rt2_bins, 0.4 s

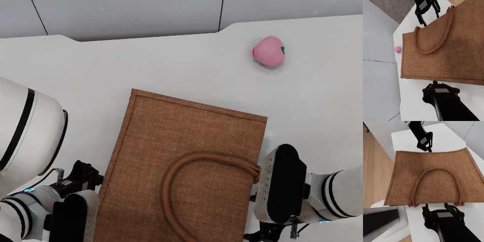R 235 -53 80, 11 38 -92, 94 -34 -3, 62. L 333 207 82, 47 -38 -80, -75 30 -59, 2. Camera 99 86 785, 42 -5 -90, -12 -99 0

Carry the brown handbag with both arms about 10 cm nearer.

0 128 128 100 127 128 129 0 128 128 97 128 127 127 247
